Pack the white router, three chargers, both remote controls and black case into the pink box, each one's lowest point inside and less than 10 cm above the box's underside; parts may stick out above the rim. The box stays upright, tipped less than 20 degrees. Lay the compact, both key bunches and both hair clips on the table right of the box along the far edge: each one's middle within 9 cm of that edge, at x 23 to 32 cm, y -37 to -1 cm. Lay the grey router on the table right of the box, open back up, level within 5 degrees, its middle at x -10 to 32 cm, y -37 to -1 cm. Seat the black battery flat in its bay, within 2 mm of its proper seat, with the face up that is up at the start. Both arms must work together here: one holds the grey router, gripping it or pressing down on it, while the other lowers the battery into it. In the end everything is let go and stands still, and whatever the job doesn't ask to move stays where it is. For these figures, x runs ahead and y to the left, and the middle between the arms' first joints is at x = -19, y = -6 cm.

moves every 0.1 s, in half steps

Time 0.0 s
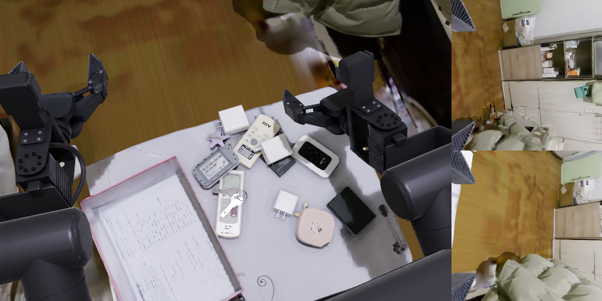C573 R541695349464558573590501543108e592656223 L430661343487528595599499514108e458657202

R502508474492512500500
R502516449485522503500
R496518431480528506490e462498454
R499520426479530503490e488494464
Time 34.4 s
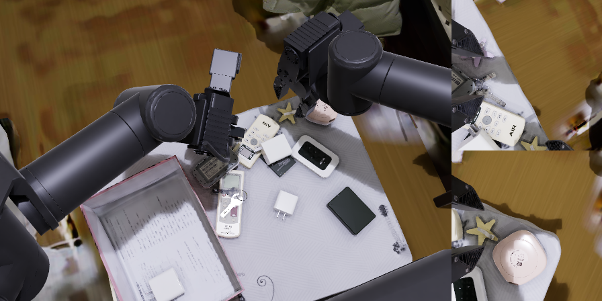C573 R537718343500600500565500424049e596625291 L497712325503596529598503479055e440619257

L543498486509540504507
L545498486509540504505
L545498486509540504505
L543498486509540504500
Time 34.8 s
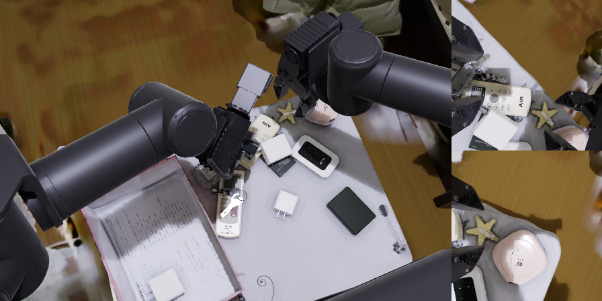C573 R537718343500600500565500424049e596625291 L505712323510594534588508453061e441617259

L543500486509540504500
L543500486509542504500
L543502486507542504500
L541504485509540504500e509498506
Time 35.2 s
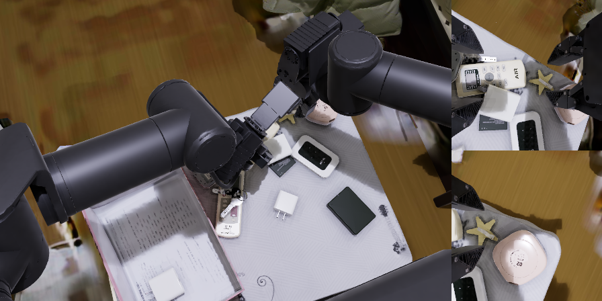C573 R537718343500600500565500424049e596625291 L514712320518591536570514430062e442615261

L523504491506524501500e504506499
L524506485502520500500
L523506491506524501500
L527506490506524501500
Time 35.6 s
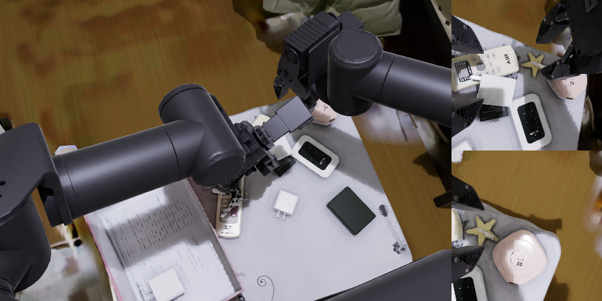C573 R537718343500600500565500424049e596625291 L518714318523590536558517420062e443615261

L514502493503514503500
L513500497503512503500
L515502497504514501500
L518504494502516500500e502506499
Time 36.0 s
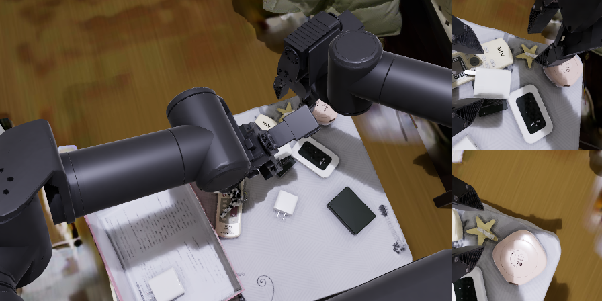C573 R537718343500600500565500424049e596625291 L521714318526590536549520415062e444614262

L516504494504514501500e503508497
L518504492502514500500
L514504491502512500500
L507500498
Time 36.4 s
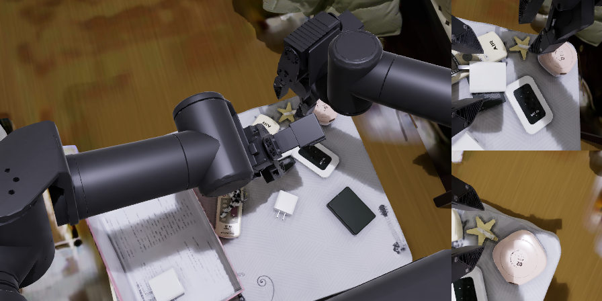C573 R537718343500600500565500424049e596625291 L524715317528589535542521412062e445614262

hold
hold
hold
L507514506500498500500
L514528512
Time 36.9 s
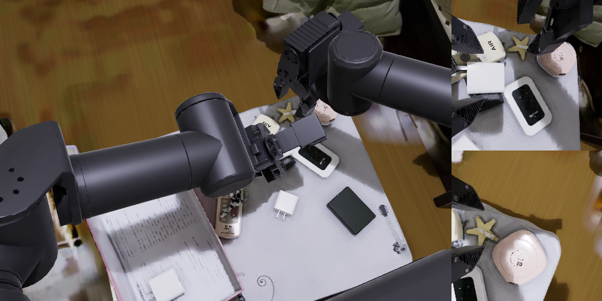C573 R537718343500600500565500424049e596625291 L524716318528589536543522412062e446615262

L514536510
L511534507498498500500
L505524505e514526491
L503518503e511524490
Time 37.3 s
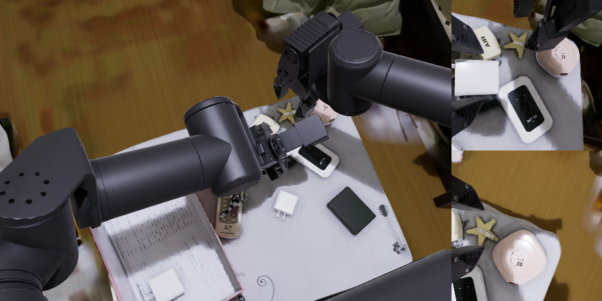C573 R537718343500600500565500424049e596625291 L526721320528589536543522412062e450619262

L504510499500498500486
L502504499500498500486
L502500499500500500469
L502502500498500500476
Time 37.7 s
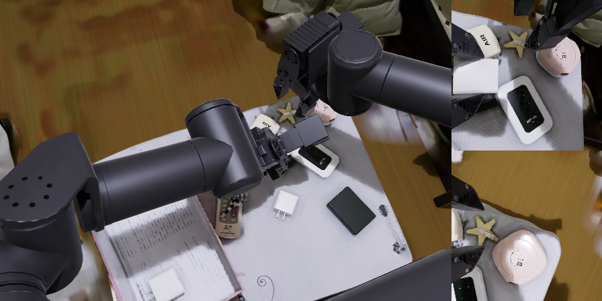C573 R537718343500600500565500424049e596625291 L527722320527589536544522413047e450620261

L500502498498500500482
L500502500500500500482
L498482500500500500482e491506494
L498464500e485500494
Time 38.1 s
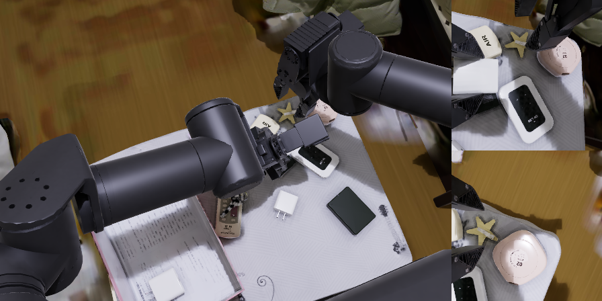C573 R537718343500600500565500424049e596625291 L526721319527589536543522413047e450620261

L506442501
L506432501
L502452507
L501480506
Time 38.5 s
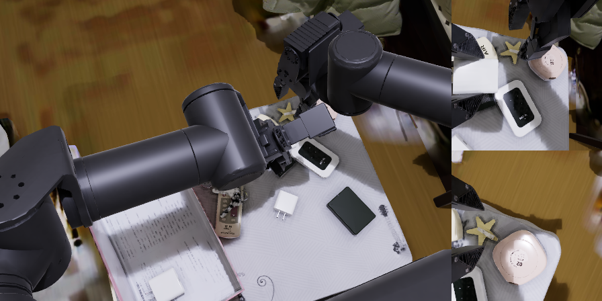C573 R537718343500600500565500424049e597624291 L527711319528589536543522413047e446617261

hold
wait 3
R508492485502490499500 L488482483
R516484469504480499500 L476464463498500500490
R522492460504474499505 L470454454497500497490
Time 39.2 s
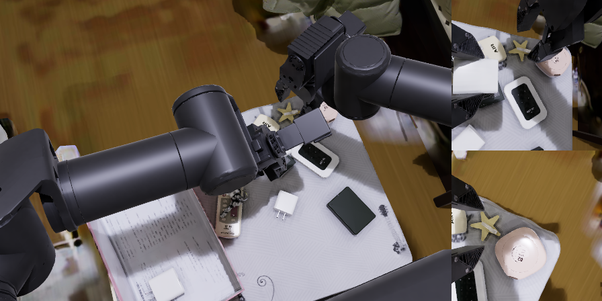C573 R538716340500600502570502428049e600624290 L524708315527590535544521412047e443617260

R522500460504474499505 L472450454497500497490
R519504463504474499500 L470452454497500497490
R519502465502474499508 L472452454
R519502465502476499507 L470454454497500497490
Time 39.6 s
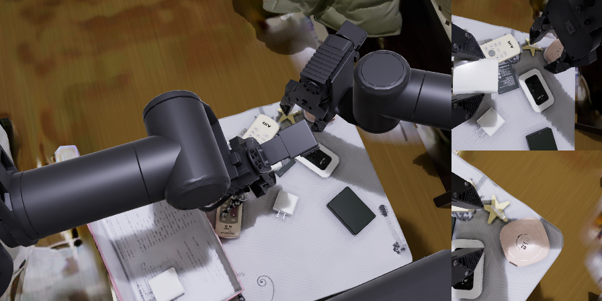C573 R542716333499600505583503444056e609621288 L517698304529590532544517412047e432613255

R519502465504476499505 L470454452
R512504474502484500500 L481470475e474500479
R514504475502484500508 L481474469499500498490e475500477
R515502473504480499507 L474470453495498497490
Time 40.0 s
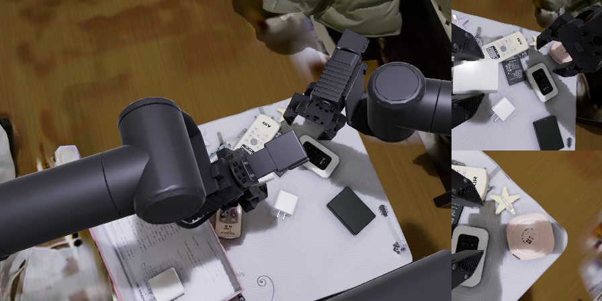C573 R545716328498600508590505456063e614620286 L512691296530590530545515412047e425612250

R519504465505476497506 L466466446
R512504476502484499500 L480476471
R512502474502484500508 L480484464499500498490
R515502473504480501507 L469482451497500497490
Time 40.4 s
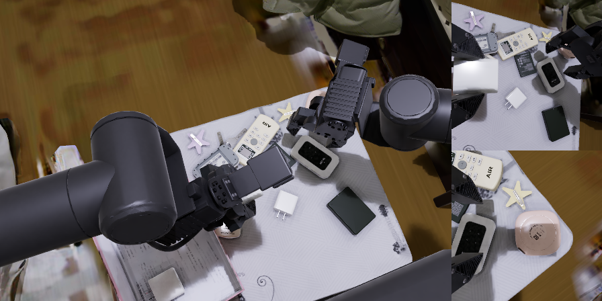C573 R547716323497599511595506468069e619618284 L506686288531591529545513412047e418610245

R519504463504476499506 L461482439
R514504475502484499500 L478488462
R512502474500484498507 L479496460497500497490e472482471
R515500473504480499507 L469496447e464480454
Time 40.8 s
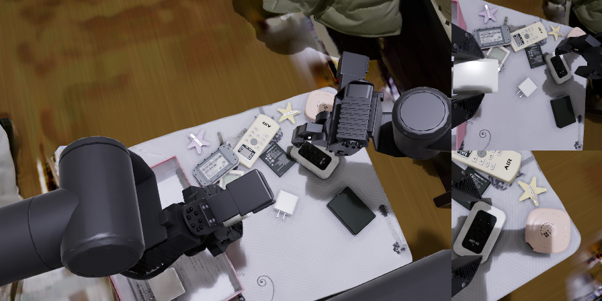C573 R550716318496599513598506482076e623615282 L500684278532591527546510412047e411607237

R516502467504476499506 L457498438496500499490
R512504476502484499500 L479498460
R512502476502484500500 L479512460496500499490
R515500471504478501500 L471524448495500497490
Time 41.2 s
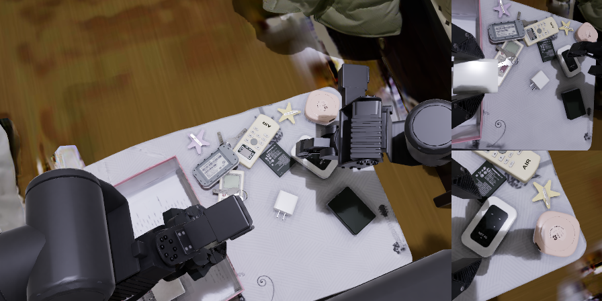C573 R552716314494599516600507496080e627613280 L494684270533591526546509411047e405605227

R521502464502476499500 L463532433492498498490
R520504461502476499500 L474546446494498499490
R519502463504476499500 L485562459495500497490
R520504461504476499500 L487572462493500496490
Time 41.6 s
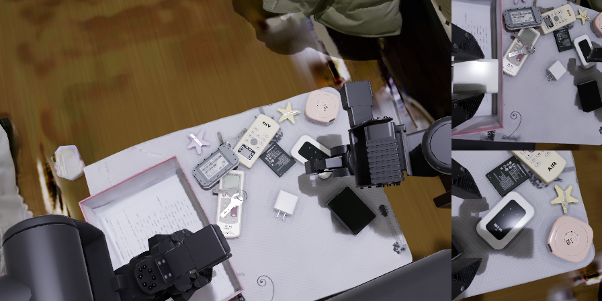C573 R556716307492598518599506513080e631610277 L489694262534591524546506411047e401606216

R517504463504476499500 L490576473492498498490
R519506463502476499500 L498578483492498498490
R519506463502474499500 L503578488493500496490
R514504477502484499500 L500550490494500499490
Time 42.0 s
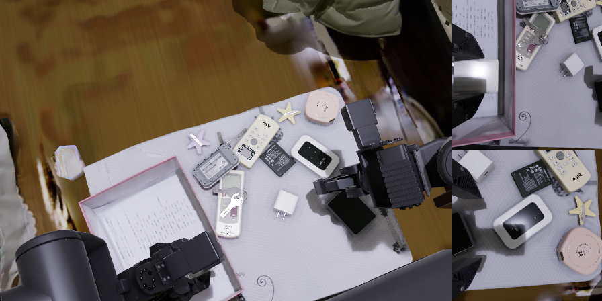C573 R559716302489598519596505529080e635608275 L488707260535591521547503412047e402609214

R513506472502484499500 L500552492
R517510465504476499500 L505564497496500499490e515534497
R520512461502476499500 L502564490e515534495
R522514460504474499500 L504552491
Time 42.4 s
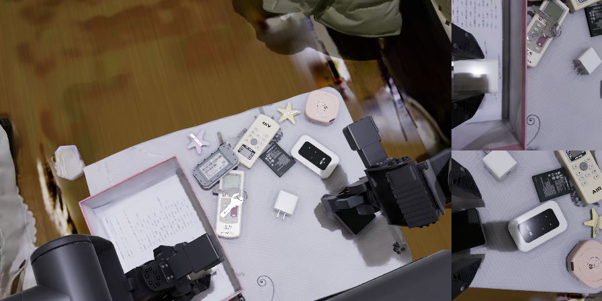C573 R562718296486597521589503545080e637606272 L488719260535592519547501412047e405615214

R523516456506466499500 L503546497
R528518445505464497500 L502530492499500498514
R524516450505468497500 L502512492498500500512
R514512466500482498500 L501502496500500500510
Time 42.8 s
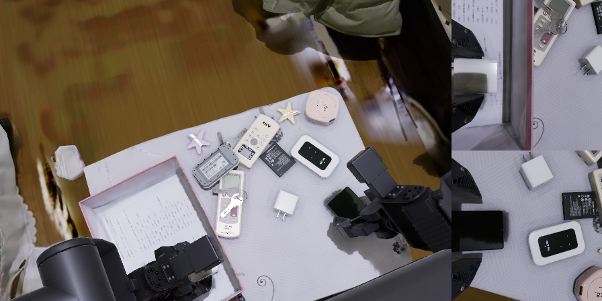C573 R566721288482596522577500564080e640604269 L488723259536591519547500412056e406617214

R508506483
R503502497
L499488496
L497478495
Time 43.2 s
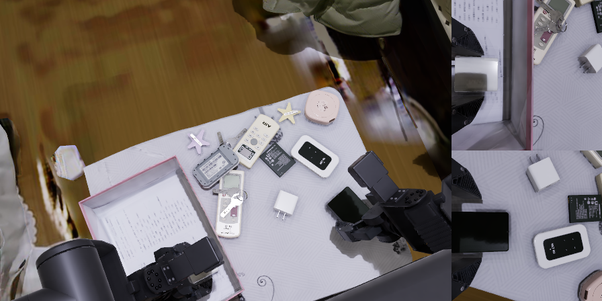C573 R566721287482596521576500565080e640603269 L488722258536591519547500412058e406617214

L496482499
L495482503
L496482501
L495482503
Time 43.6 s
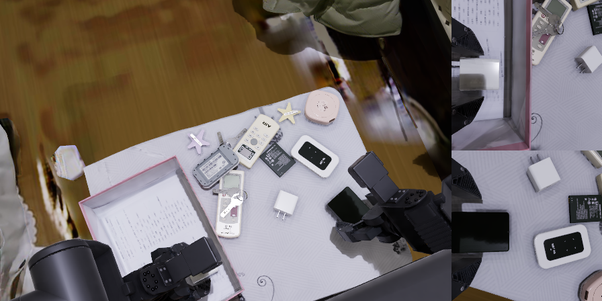C573 R566721286482596521576500565080e640603269 L487718258536591519547500412058e404615213

L496484501
L496484499
L498484500
L498486501
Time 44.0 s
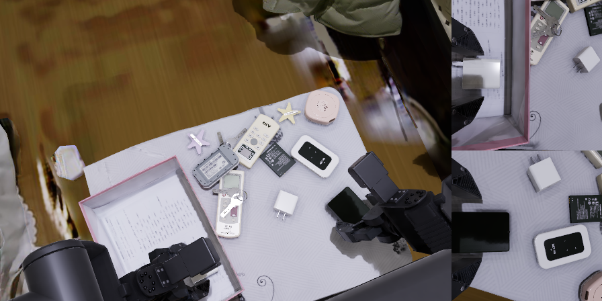C573 R566721286482596521576500565080e640603269 L487715258536591519547500412058e404613212

L497492503
L497496503
hold
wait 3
R498508501 L498470501
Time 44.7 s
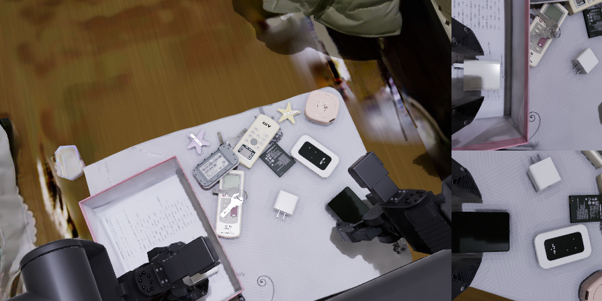C573 R566722286482596521576500565080e640604269 L486714258536591519547500412058e403612212

R497518505 L497440503
R495516503 L498446510
R495512503 L482456524499500504500
R495512503 L465458533496500509500
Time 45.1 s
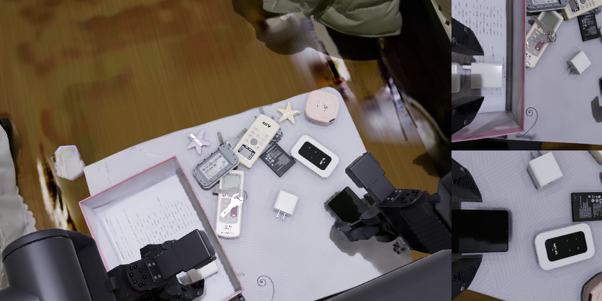C573 R566725287483596521576500565080e639605270 L484704259534593517547498412058e401608212

R495512503 L459450552499500512500
R496510501 L456466553497502512500
R496506501 L451484558495502511500
R496506501 L442494560495500513500
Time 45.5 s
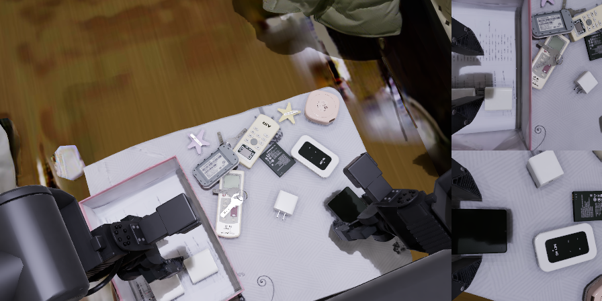C573 R566726287483596521576500565080e638607270 L474699268526596512546498411058e401604218

R496504501 L464496541498498510500
R496502499500500502483 L464494541498498510500
R496500501501500502483 L455496543495500511500
R500500502502500500486 L443494558497500514500
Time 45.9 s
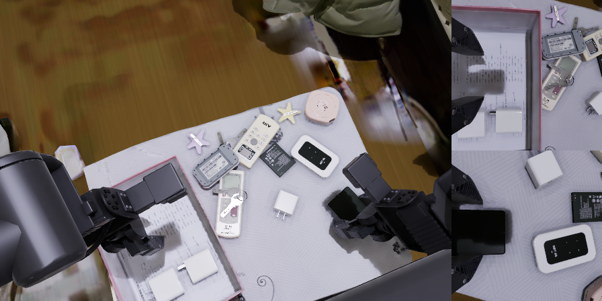C573 R565727288482596521576500565066e638607270 L466698277519598509547499412058e403601224

R500500500500500500494 L464496537496500507500
R500500500500500500478 L464494537498500508500
R500500500500500500479 L455494543495500511500
R500500502500500500483 L444490554495500513500
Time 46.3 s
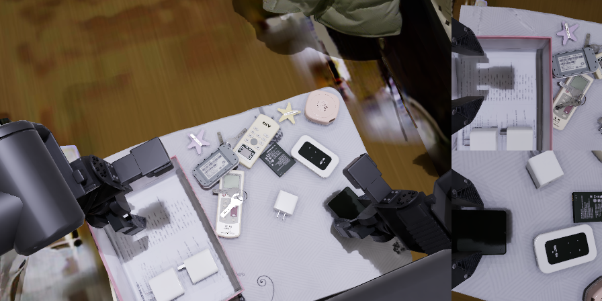C573 R565727287482596521576500565060e638607270 L459697283514599507547499412058e404599229

R500500502500500500483 L464492537496500509500
R500500502500500500483 L462490536498500510500
L455490541495500511500
L446486553495500513500
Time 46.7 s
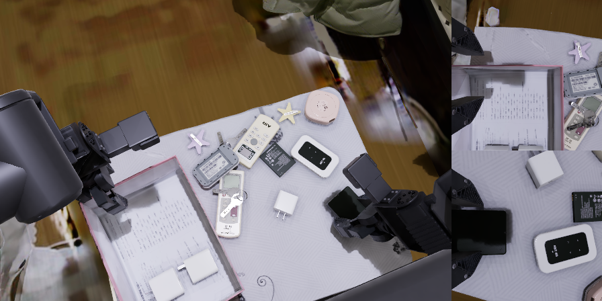C573 R566727288482596521576500565060e639607270 L449694292506600502547499412058e406594235

R500480500 L454488547495500511500
R500464500 L460490540496500509500
R497464503 L471494526496500507500
R495470505 L487496513
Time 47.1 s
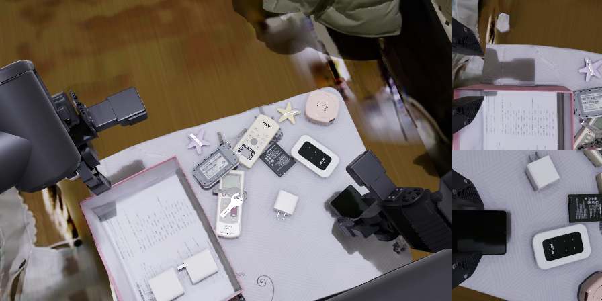C573 R566722287482596521576500565060e640604269 L442692299500600499547499412058e408590240

R498472501 L497500503
R497472503
R497476503
R497480503
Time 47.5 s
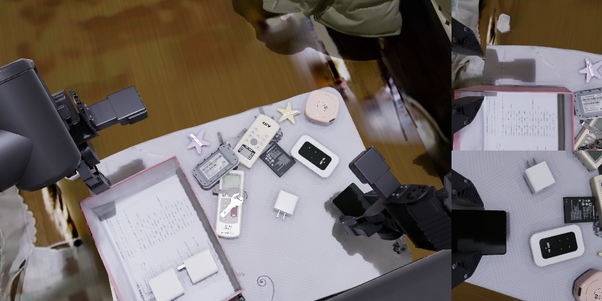C573 R566717287482596521576500565060e641601269 L442692299500600499547499412058e409590241

R498482501
R500482502
R498482501
R497486503
